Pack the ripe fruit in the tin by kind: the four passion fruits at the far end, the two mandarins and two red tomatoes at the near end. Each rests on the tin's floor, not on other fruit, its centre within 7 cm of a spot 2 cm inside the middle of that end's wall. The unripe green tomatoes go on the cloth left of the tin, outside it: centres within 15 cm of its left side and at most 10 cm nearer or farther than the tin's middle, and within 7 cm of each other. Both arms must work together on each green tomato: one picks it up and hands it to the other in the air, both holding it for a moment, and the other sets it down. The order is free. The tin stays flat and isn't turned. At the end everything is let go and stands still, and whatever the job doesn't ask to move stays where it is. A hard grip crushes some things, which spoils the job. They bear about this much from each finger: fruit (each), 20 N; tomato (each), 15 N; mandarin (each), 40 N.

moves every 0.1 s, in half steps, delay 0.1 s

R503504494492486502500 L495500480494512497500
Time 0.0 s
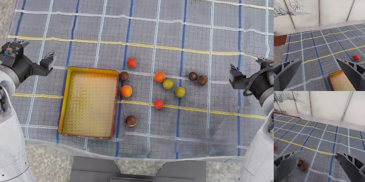C575 R581702326484559579598500520079e563695213 L431702337527560576594501465079e432696219

R507508489483472507500 L491500459487524494500
R522510483476462507500 L473502437477534492500
R525512479472456507500 L470504423471542489500
R528512477472454507500 L461506423470540487500
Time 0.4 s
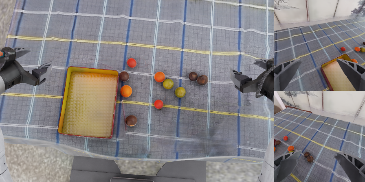C575 R582704322460568561589512545079e579688216 L430702324549566556581488443079e417689218

R528512477470454508500e615416540 L462510425470538487500e376420488
R526512481472462507500e607406534 L464514433471534489500e375402486
R528514480475466505500 L463526436468532493500
R523514480479472503500 L467534443466528489500
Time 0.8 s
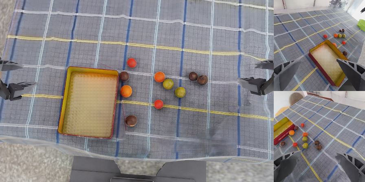C575 R584706318442573536572526564079e598674222 L425702312566568531564470429079e396675217

R524510482482478501500 L464536449465526488500
R519508485485482502500 L466538464470516492500e448414534
R516508484487484501500 L472534479476506498500
R516506484488486500500 L488522491488502500500
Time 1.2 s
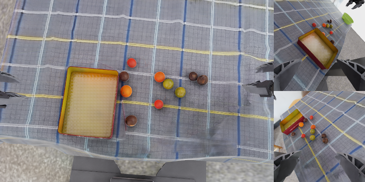C575 R587708314434574515559538572079e608658229 L419709303574567505550449429079e383658222

R517504486488488500500 L496506498
R517506486488490500500 Le486468503
R517506486489492497500 Le484460504
R519506473490500494500 L495506496
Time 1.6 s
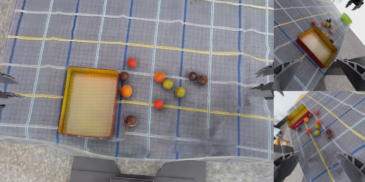C575 R589710311432574504552544573079e611649232 L418709304575566505550449430079e381654224

R519506461490506494500 L500506496
R513506463497518490500
R504506470503528489500e533454421 Le485458506
R503504469506526490500e528446424 Le484452509
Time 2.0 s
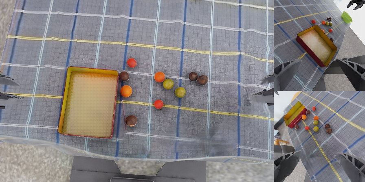C575 R591710307436576510562543566079e614644227 L418709303575566504549448430079e381652224

R504508470503522489500 L494508494
R500506479501512493500 L501504497
R499504487
R498502497
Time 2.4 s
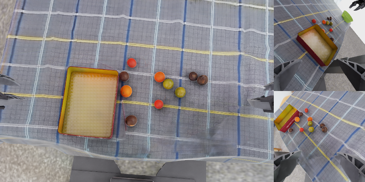C575 R591711303443580520572537558079e618636216 L418710303575567504549448430079e379648225

hold
hold
hold
hold
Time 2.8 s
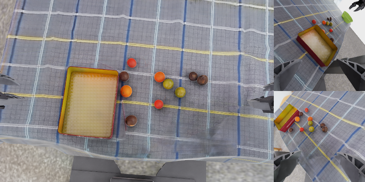C575 R591711303443580520572537558079e618636216 L418710303574567504549449430079e379647225

hold
hold
R480512505502498499495
R458524510503498498495
R419542516509496495492
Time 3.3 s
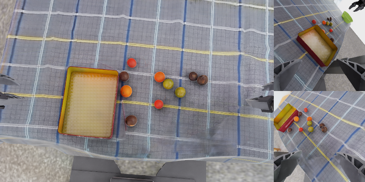C575 R590712304444580521573535559077e618637216 L418710303574567504549449430079e379646225

R396554520513494490492
R379560518516490488492
R380562520518490487492
R377562519518490487492
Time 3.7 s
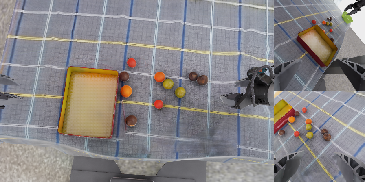C575 R568724310452582530574519565064e615645219 L418710303574567504549449430079e379646225

R377562519518492487492
R377560519516492488492e459588525
R379560518516492491493e449592527
R401546517511496496500
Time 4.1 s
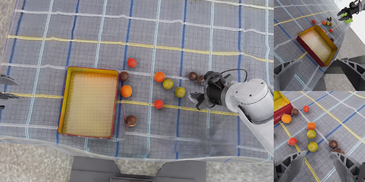C575 R546736316459582539572502570053e609658224 L418710303574567504549449430079e379646225

R424536509505496497500
R464520505
R487508501
R503500505
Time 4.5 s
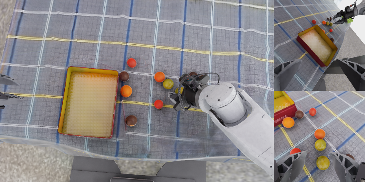C575 R536741316459582540570500571052e604666227 L418710303574567504549449430079e379646225

R503500505
hold
hold
hold
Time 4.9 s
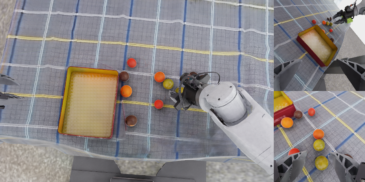C575 R537741317460582541570500571052e602667228 L418710303574567504549449430079e379647224

hold
R490526510 L526502501503498498495
R478550522 L549502502509498495495
R468562525 L590502500522496490492
R467560528 L616504501533492486492e521554433
R475544521499500503495 L632504494542492481492e538576416
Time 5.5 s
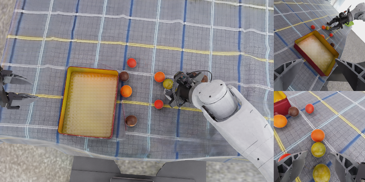C575 R533750321460582541570499571052e598671231 L431711304577563514550455426071e381652218

R482530513499500503495 L633502496548490480492
R495514507500500500492 L635502495550490479492
R497504502500500500492 L635500495547490478492
R500498500500500500492 L635504495541490479493
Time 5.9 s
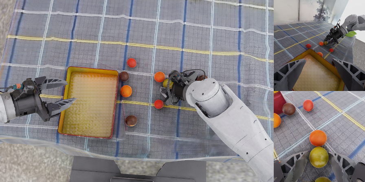C575 R530756323459582540570500571043e594674234 L457712305582542539551477417059e391667203

R500500500500500500492 L633504496537492481500e587570462
R500500500500500500492 L605502495525496488500e572556477
R498498501500500500492 L580498498516496491500
R498500501500500500492 L539498503509498495500
